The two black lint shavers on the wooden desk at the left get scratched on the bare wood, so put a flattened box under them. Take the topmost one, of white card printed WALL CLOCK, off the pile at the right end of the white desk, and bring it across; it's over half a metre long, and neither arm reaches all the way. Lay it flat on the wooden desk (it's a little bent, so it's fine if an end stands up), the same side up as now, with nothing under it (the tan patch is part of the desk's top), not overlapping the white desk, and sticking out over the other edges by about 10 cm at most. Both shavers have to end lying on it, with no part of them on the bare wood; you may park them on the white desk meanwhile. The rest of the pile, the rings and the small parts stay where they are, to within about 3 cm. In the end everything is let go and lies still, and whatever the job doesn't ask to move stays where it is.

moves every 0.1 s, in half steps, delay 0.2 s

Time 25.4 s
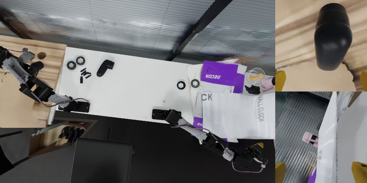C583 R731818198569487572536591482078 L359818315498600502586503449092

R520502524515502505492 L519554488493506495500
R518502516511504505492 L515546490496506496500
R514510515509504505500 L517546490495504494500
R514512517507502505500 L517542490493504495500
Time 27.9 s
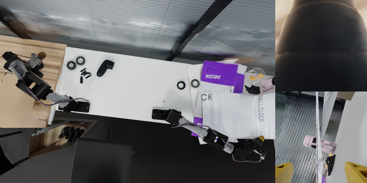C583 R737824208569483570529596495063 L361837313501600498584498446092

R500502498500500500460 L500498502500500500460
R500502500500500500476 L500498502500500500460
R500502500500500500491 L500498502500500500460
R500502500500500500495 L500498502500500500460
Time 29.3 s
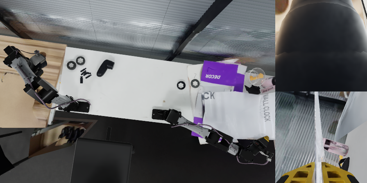C583 R734802210569482570532595493005 L374818314501600497578497438057

R491444527512508499496 L562490498502520500490
R483434528512510497496 L570488499504522500490
R477418532512512495496 L584488500504528502490
R482424526510510495496 L562488500506520501490
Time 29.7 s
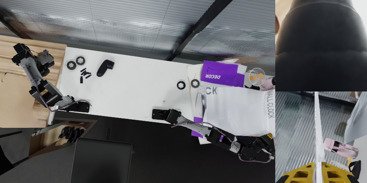C583 R731793216571479567533594494005 L386817315501600497568497427057

R479420528509510493496 L560490498504520500490
R475426529512512495496 L568492499504522500490
R469426533512512497496 L583492502504528500490
R476438526510510495496 L562490500504518500490
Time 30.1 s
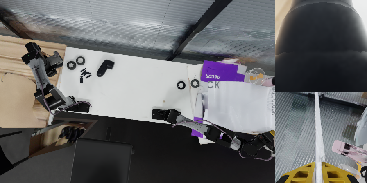C583 R728782221573476564536593494005 L398817316500600497556498417057

R473434527512510495496 L560492498504516500490
R468438525514510497496 L570494495502518498490
R461434530514510497496 L584494494502524498490
R470440523512510495496 L562492494502516498490
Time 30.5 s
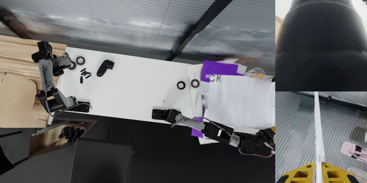C583 R724773227574473561539592494005 L408816316499600498545499411057

R466436523511508493496 L560492492502514498490
R460440524512508495496 L567494491502516498490
R453440529514508497496 L583494488502522498490
R464448522512506497496 L561494488502514498490
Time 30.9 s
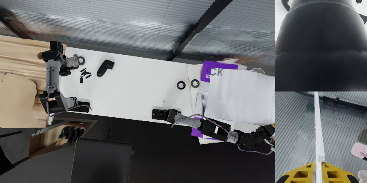C583 R718764232575468558542590495005 L420816317499600498531498405057

R462446520512506497496 L559494486502514498490
R458452518514506499496 L565494484502516498490
R450450523514504501496 L580494480502522498490
R461458516514502501496 L557494484502514498490
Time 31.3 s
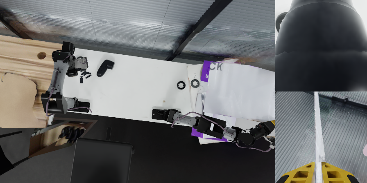C583 R711754237574464556547588495005 L431816316498600498518499402057

R457456516514502499496 L554494479502514498490
R453462515514500503496 L560494474502516498490
R446458519516498502496 L573494467502522496490
R457462514514498503496 L552494475500514496490
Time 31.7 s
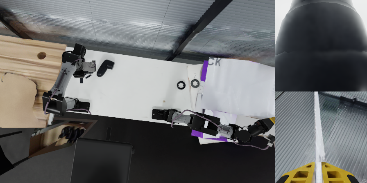C583 R703746241573460555550586496005 L443816314498600499504499400057

R455464514516498502496 L551494469500514496490
R453470515519496506496 L559494464500518496490
R445466517519494506496 L572494455500522498490
R457470512517496504496 L551494467500514498490
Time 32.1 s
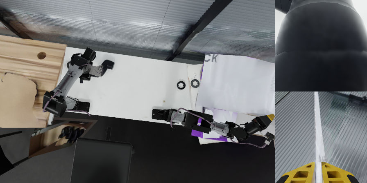C583 R694738245571457555554584497005 L453816309498600499490499401057

R455470512517494504496 L549494465500514496490
R453474513519494506496 L555494462500516496490
R445472515519492506496 L568494455500522496490
R459476510519494506496 L551494469500514496490
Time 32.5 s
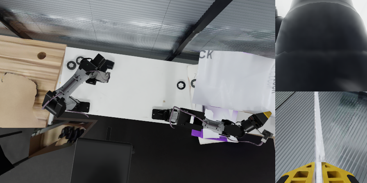C583 R685730249568453556557582500005 L463816303498600500476499403057

R457476510519494506496 L553494469500514496490
R457480510519492508496 L563492466500516496490
R447474513521492506496 L576490456500522496490
R461480510519492506496 L559490470502514496490
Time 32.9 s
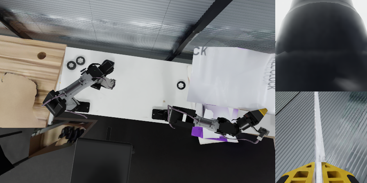C583 R675724252565449556559581504005 L471817295497600499463498407057

R484494502517494508496 L556504472501512494490
R511512491515496513496 L557520470501512494490
R523522488516498515496 L567532463499516494490
R523522488514498515496 L543524472498508498490
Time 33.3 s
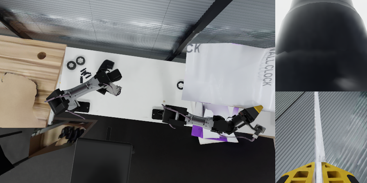C583 R666718256561446557562578507005 L480818289497600500451498413057

R523522488514498515496 L528538481
R521520488514498515496 L521550488
R519518490511498513496 L515560484
R517514492509500509496 L504556483496496502490
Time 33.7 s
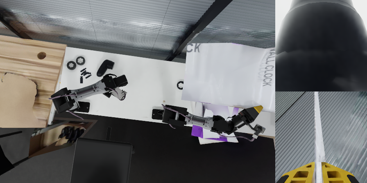C583 R666718255562446557561579509005 L488823285499600501445500417057

R514510495505500506496 L505542487
R506506497 L503534492
L501530494
L499528494
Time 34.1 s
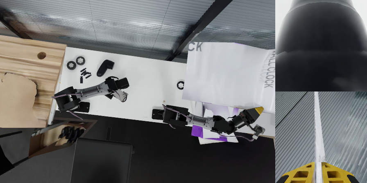C583 R669720254565446554557581513005 L490831283499600501445500417057

L499524494
L499522494
L502522496
L500522496
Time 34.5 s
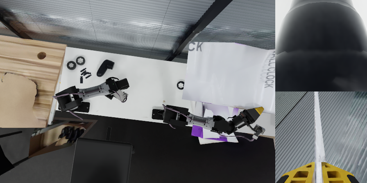C583 R669720254565446554557581513005 L490835283499600501445500416057

L500518496
L499512494
L500506496
L500506496
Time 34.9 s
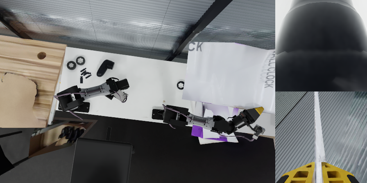C583 R669720254565446554557581513005 L490838283499600501445500416057

L500506496
L500504496
L500504496
L502502496
hold
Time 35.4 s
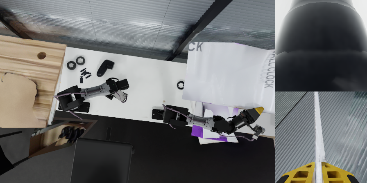C583 R669720254565446554557581513005 L490838283499600501446500416057

hold
hold
hold
hold
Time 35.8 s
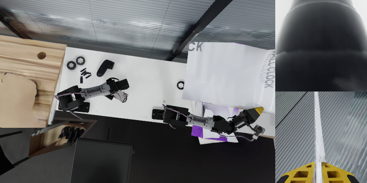C583 R669721254565446554557581513005 L490838282499600500446499416057

L500500500500502500528
L500500500500502500528
L500500500500502500523
hold
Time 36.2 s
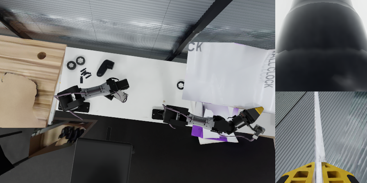C583 R669721254565446554557581513005 L490838282499600500446499416072

hold
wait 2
L500470502
L500440502
L506412503
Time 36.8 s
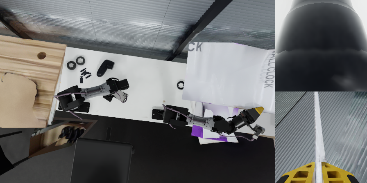C583 R669721254565446554557581513005 L490838282498600500446499416084

L521422510505500489500
L521416510505500487500
L513412507503500492500
L513398507505500491500
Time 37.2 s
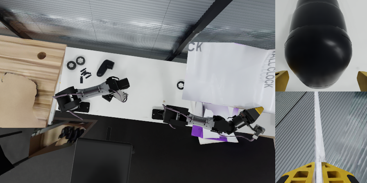C583 R669721254565446554557581513005 L489829282496600498446496416084

L517418510505500487500
L522432520514506477500
L523440530519512468500
L524440538525516463500
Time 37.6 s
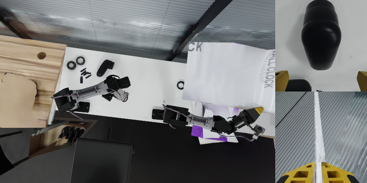C583 R669721254565446554557581513005 L490818282497600499446498416084

L522446544530516461500
L510456545531516467500
L505462546531514471500
R475484511504498498496 L502464542530512475500
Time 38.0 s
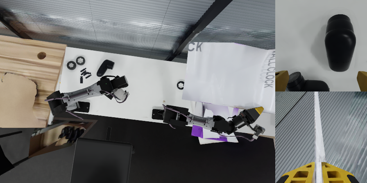C583 R669721254565446554557581513005 L497811286520598509441520422084

R450470519507496493496 L500468536526510477500
R428456525509494491496 L497472532524508480500
R445462517509494493496 L493478527517506488500
R453468513514494497496 L494476525517504488500
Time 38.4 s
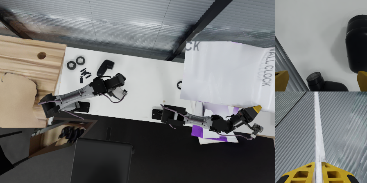C583 R664718256562445556559580513005 L500806291537591520440540431084

R455474512518494500496 L499474528519504484500
R443468516522492500496 L501470528522506480500
R453468511518494498496 L494474523517504486500
R453468509520494496496 L494474521517504486500
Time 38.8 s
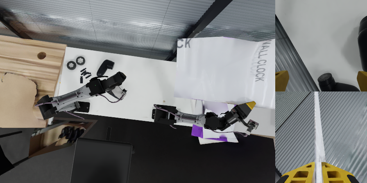C583 R653712261557440556562576518005 L502803294547585525441551437084

R457474508522494498496 L500472524519504484500
R447472511524492498496 L500468524520506480500
R458474504520494498496 L496476519517504486500
R456472502522494498496 L496476517515504486500
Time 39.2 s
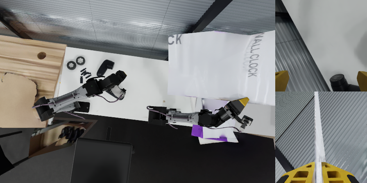C583 R642707265550433555565571526005 L504799296556577530444562445084

R456476506522490500496 L500472518517504484500
R447472509524488500496 L500466520520506480500
R460478504518492498496 L495472515515504484500
R460478506516492498496 L493474513515504486500
